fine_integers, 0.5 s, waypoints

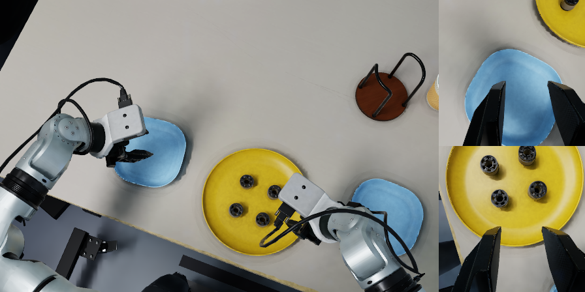R 286 -62 105, 9 48 -87, 97 -22 -2, 35. L 295 227 103, 40 -54 -74, -79 -61 1, 38. Camera 89 -7 1017, 27 12 -96, 41 -91 0
28604,-6217,10470,-21650,-17153,-5445,3478,29529,22720,10256,23855,-11672,9134,3791

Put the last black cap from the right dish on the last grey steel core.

28720,-6220,10654,-21636,-17145,-5570,3599,29515,22723,10235,23839,-11668,9127,3796
